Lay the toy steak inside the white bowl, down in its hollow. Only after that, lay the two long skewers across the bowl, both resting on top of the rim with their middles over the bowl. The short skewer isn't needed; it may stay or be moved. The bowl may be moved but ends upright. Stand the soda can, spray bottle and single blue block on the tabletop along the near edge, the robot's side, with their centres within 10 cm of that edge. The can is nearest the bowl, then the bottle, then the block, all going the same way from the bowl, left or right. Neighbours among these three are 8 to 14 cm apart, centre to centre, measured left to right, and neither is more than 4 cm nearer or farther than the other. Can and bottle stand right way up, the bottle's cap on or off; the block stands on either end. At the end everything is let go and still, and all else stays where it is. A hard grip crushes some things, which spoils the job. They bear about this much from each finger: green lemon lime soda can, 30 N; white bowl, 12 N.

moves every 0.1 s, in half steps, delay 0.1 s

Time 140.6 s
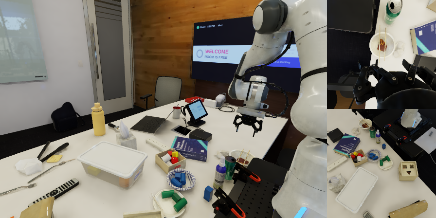C520 R626612463494600497418497558088e599465389

R496492472492502497500
R497496475492502497500
R498496480494504498500
R498494486
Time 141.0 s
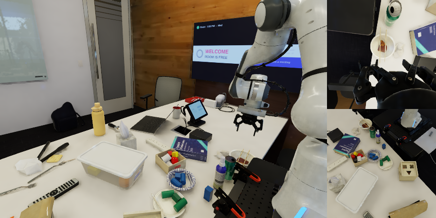C520 R625612461495600495419499558088e599464387

R499494492
R499494494
R500496497
hold
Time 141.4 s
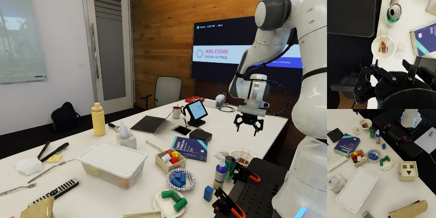C520 R625611460495600494419500559088e599463387

hold
hold
hold
hold
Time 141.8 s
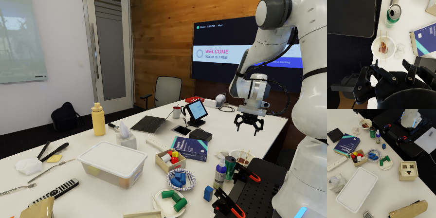C520 R625610460495600494420500559088e599463386

hold
hold
hold
hold
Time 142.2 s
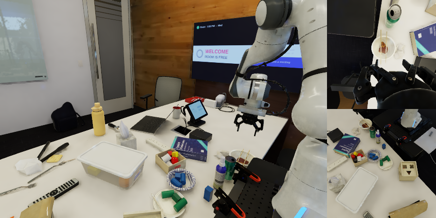C520 R625610460495600494420500559088e599463386

hold
hold
hold
hold
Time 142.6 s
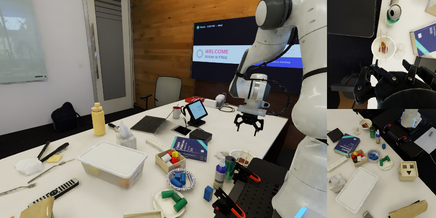C520 R625610460495600494420500559088e599463386

hold
hold
hold
hold
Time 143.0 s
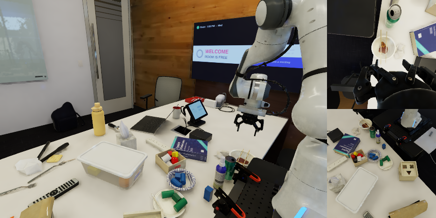C520 R625610460495600494420500559088e599463386

done
